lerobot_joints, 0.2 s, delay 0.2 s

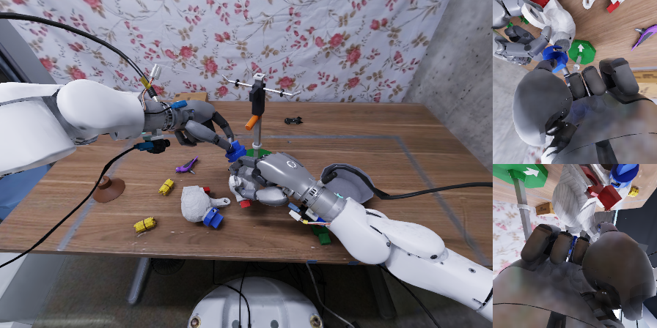R joints -56 -47 -40 -109 -39 17 -22, 421 54 150, 21 80 -56, -82 -17 -55, 21, tips -38 -146 234, -38 -176 234, -13 -138 139, 5 -143 129, 24 -148 124. L joints 32 68 36 -136 -14 39 -15, 484 65 204, -18 -61 -77, 94 11 -31, 10, tips -51 158 221, -51 177 222, -25 148 130, -6 152 122, 12 163 111. Camera 111 24 538, 69 1 -73, 0 -100 -1
{"right_j1.pos": -55.7, "right_j2.pos": -47.4, "right_j3.pos": -40.1, "right_j4.pos": -108.8, "right_j5.pos": -38.6, "right_j6.pos": 16.6, "right_j7.pos": -21.6, "right_grip.pos": 22, "right_thumb_x.pos": -38.0, "right_thumb_y.pos": -145.7, "right_thumb_z.pos": 233.9, "right_index_x.pos": -38.2, "right_index_y.pos": -176.0, "right_index_z.pos": 234.2, "right_middle_x.pos": -12.8, "right_middle_y.pos": -138.3, "right_middle_z.pos": 139.2, "right_ring_x.pos": 5.0, "right_ring_y.pos": -143.4, "right_ring_z.pos": 129.3, "right_little_x.pos": 24.2, "right_little_y.pos": -148.4, "right_little_z.pos": 123.5, "left_j1.pos": 32.1, "left_j2.pos": 67.8, "left_j3.pos": 36.4, "left_j4.pos": -135.6, "left_j5.pos": -14.4, "left_j6.pos": 38.8, "left_j7.pos": -15.3, "left_grip.pos": 11, "left_thumb_x.pos": -50.8, "left_thumb_y.pos": 157.8, "left_thumb_z.pos": 220.7, "left_index_x.pos": -51.4, "left_index_y.pos": 176.5, "left_index_z.pos": 222.0, "left_middle_x.pos": -24.9, "left_middle_y.pos": 147.8, "left_middle_z.pos": 130.0, "left_ring_x.pos": -5.8, "left_ring_y.pos": 152.2, "left_ring_z.pos": 122.3, "left_little_x.pos": 12.5, "left_little_y.pos": 162.8, "left_little_z.pos": 111.0}

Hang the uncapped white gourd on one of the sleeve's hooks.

{"right_j1.pos": -55.7, "right_j2.pos": -47.4, "right_j3.pos": -40.1, "right_j4.pos": -108.8, "right_j5.pos": -38.6, "right_j6.pos": 16.6, "right_j7.pos": -21.7, "right_grip.pos": 0, "right_thumb_x.pos": -38.0, "right_thumb_y.pos": -145.7, "right_thumb_z.pos": 233.9, "right_index_x.pos": -38.1, "right_index_y.pos": -175.6, "right_index_z.pos": 234.0, "right_middle_x.pos": -12.8, "right_middle_y.pos": -138.4, "right_middle_z.pos": 139.1, "right_ring_x.pos": 5.0, "right_ring_y.pos": -143.4, "right_ring_z.pos": 129.3, "right_little_x.pos": 24.2, "right_little_y.pos": -148.4, "right_little_z.pos": 123.5, "left_j1.pos": 31.9, "left_j2.pos": 68.1, "left_j3.pos": 36.4, "left_j4.pos": -134.7, "left_j5.pos": -14.0, "left_j6.pos": 38.1, "left_j7.pos": -15.7, "left_grip.pos": 0, "left_thumb_x.pos": -50.9, "left_thumb_y.pos": 157.7, "left_thumb_z.pos": 220.8, "left_index_x.pos": -51.3, "left_index_y.pos": 176.1, "left_index_z.pos": 221.8, "left_middle_x.pos": -24.9, "left_middle_y.pos": 147.8, "left_middle_z.pos": 130.0, "left_ring_x.pos": -5.8, "left_ring_y.pos": 152.2, "left_ring_z.pos": 122.3, "left_little_x.pos": 12.5, "left_little_y.pos": 162.8, "left_little_z.pos": 111.0}
